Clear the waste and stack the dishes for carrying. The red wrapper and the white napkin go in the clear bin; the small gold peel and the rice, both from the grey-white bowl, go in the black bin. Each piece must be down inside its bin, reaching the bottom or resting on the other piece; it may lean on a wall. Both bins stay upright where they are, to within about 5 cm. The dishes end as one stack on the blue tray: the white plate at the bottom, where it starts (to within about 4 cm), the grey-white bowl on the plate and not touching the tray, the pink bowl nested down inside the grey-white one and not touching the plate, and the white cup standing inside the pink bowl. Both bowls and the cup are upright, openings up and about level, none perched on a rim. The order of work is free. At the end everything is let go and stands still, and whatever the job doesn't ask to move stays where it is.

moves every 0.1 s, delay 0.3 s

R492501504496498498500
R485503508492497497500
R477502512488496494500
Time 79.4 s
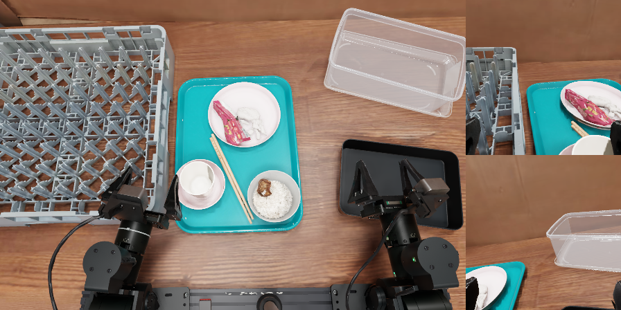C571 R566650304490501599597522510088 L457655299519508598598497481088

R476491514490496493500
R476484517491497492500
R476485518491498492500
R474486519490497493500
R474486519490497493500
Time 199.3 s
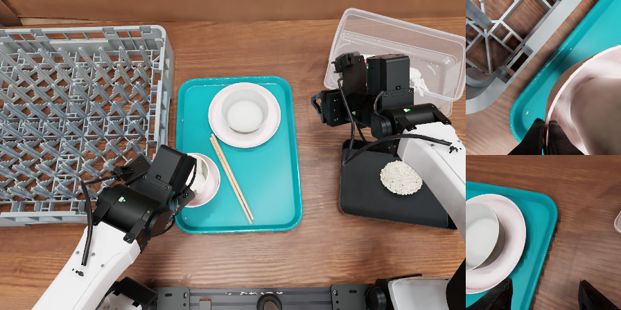C571 R544663344463574557592521533042 L464671289494595531573483566004

R496491496502497501500 L506494505502500497497
R496491496503497501500 L505494505502500498497
R496491496503497501500 L505494505502500498497
R496491496502497501500 L505494504
R496491497503497501500 L505494504502500498497
R496491497503497501500 L505494504
R496491497503497501500 L505494504
R496491497503497501500 L508493511
R496491497503497501500 L512492517
R496491497503497501500 L516491524
R496491497503497501500 L518492527
R497492498502497501500 L520492530
R497495498 L520493530
R498498499 L520494529
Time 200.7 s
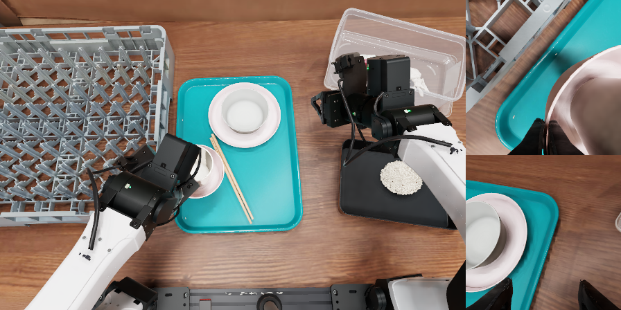C571 R544663343462573557592521534042 L467669295494595532573482566004

L520494529
L520495530
L520496530
L520498530
L520499530
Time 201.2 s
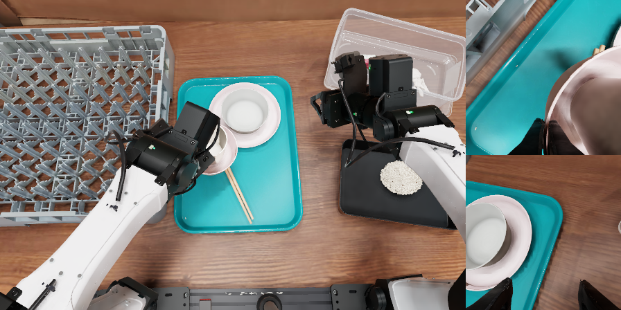C571 R543662343461572557591521536042 L473668307495595532573482566004

L521499530
L521500530
L521501530
L521502530
L521503528
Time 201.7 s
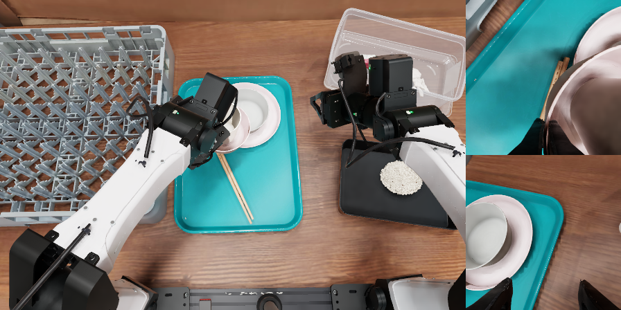C571 R543662343460572557591521536042 L481668320495595532573482566004

L519504524
L515503518
L512503514
L511503511
L510503510
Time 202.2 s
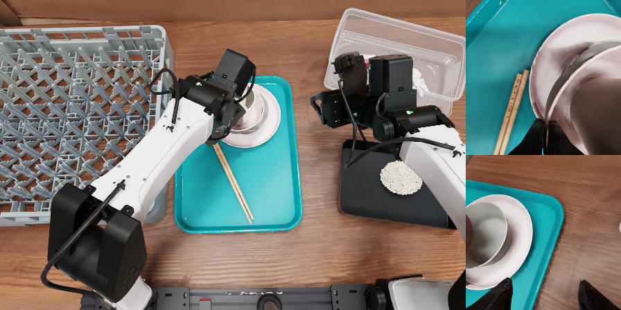C571 R543662343460572557591521536042 L488670332496594533573480566004

L508503508500499502497
L507503507
L507503507
L505502504
L501500502
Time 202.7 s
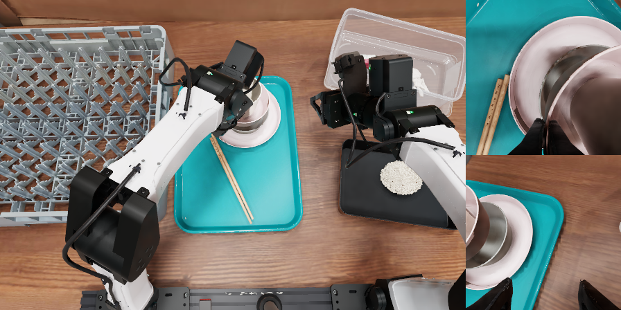C571 R543662343460572557591521536042 L491671337496594533573480566004

L498498501500499500497
L498498501
L499498501
L500498500
L500498500
L500498500
L500498500
L500498500
L500498500
L500498500
L501498501
L501498501
hold
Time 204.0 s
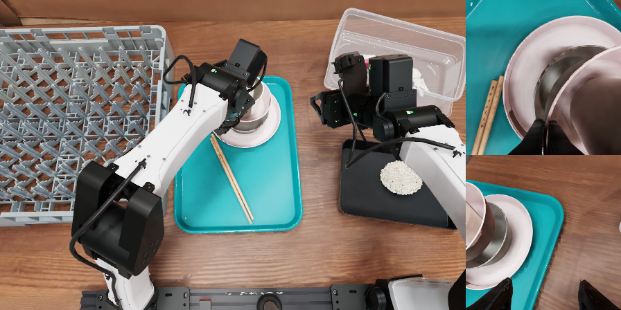C571 R543662343460572557591521536042 L492672338496595532573481566004

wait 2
L500505500
L500511500
L500519500
L498527496
L495533491496500503497
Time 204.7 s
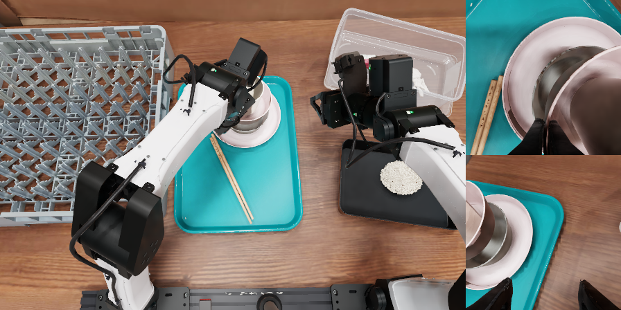C571 R543662343460572557591521536042 L492671338496594533572480566004

L495533491495500503497
L495527492495500503497
L495526492496500503497
L496525493496500503497
L495526492496500503497
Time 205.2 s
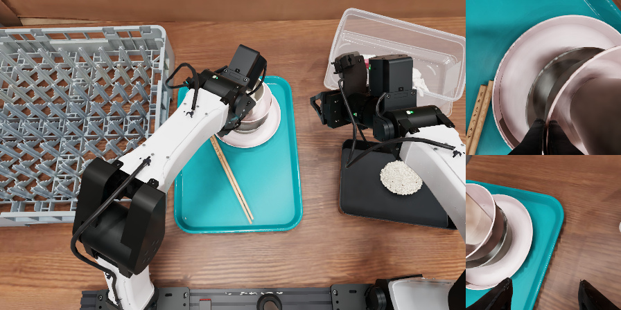C571 R543662343460572557591521536042 L493677339497594535572478566004

L495525492496500503497
L496516493497500502497
L497507495499500502497
L497506496
L497506496
